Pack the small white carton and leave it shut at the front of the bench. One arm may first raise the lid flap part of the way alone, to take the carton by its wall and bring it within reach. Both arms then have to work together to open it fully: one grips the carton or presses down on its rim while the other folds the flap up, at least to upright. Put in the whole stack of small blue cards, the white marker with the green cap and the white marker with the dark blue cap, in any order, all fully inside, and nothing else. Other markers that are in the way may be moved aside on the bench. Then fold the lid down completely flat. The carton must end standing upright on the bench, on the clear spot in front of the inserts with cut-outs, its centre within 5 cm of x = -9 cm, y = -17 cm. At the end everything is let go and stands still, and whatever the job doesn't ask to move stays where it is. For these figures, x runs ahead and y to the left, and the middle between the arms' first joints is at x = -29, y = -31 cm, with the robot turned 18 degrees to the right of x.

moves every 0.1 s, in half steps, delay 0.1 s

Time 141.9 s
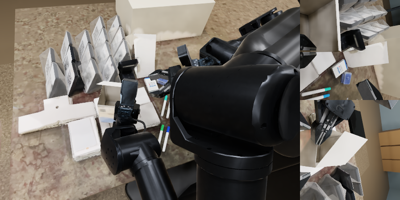C557 R514644353412548496496501600069e632603401 L498659346509557581599500488003e532606229

R497494500
hold
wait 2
R471500498
R444504498
R427502500
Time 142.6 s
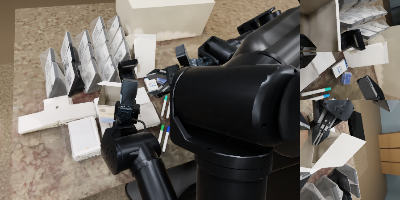C557 R509644353412547496495500600069e628603401 L498659346509557581599500488003e532606229

R426504499
R430500507
R434494515
R460482540
R484472558e508486516
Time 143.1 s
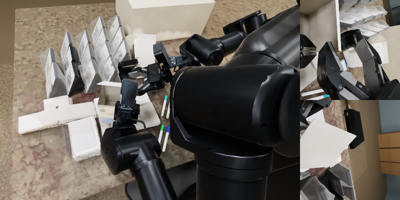C557 R494644356412547495494500600069e616606401 L498659346509557581599500488003e532606229

R497476573e523482520
R500482573
R505494574
R502498577
R507510578
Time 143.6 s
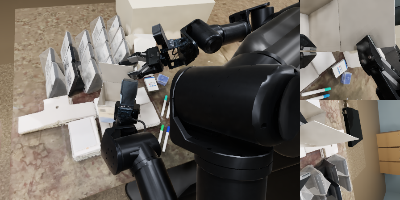C557 R494640373412547495494500600069e620601405 L498659346509557581599500488003e532606229

R508516576
R511528571
R512534567
R535524539490512490500
R559512515480522483500e544500488
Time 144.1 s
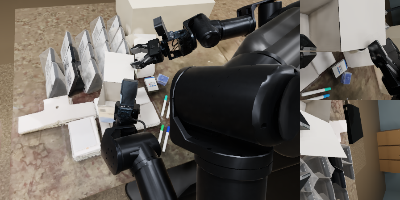C557 R498646388413549497498503600069e626598407 L498659346509557581599500488003e532606229

R564500495478522483500e546504485
R563506493476524482500
R554512485477524480500
R547518478477524480500
R539524469476524482500 L495500494496512509498
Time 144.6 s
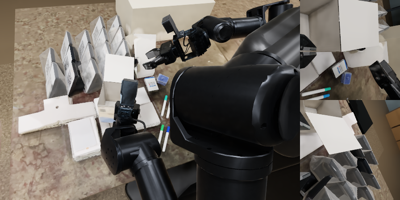C557 R512648385423564503522522595069e634599404 L498659346509557581599500488003e530605228

R534530465476522482500 L489500484491522518498
R530532460476522482500 L484498485492526521498
R529532459476524482500 L484494488493528522498
R528532456476524482500 L481496488494526525498
R527532458476524482500 L481496488492526524498
